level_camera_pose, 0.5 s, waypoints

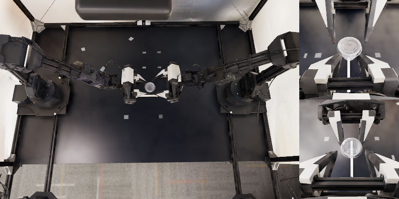R 23 837 313, -86 51 -1, -1 1 100, 57. L -7 864 313, 89 46 1, 2 0 -100, 30. Camera 975, 0 96 29, 100 0 0
R506709328414551499499501600057 L498716328589546501502500400030

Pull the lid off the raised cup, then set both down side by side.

R502708329414551499499500600054 L498716328589546501502500400000
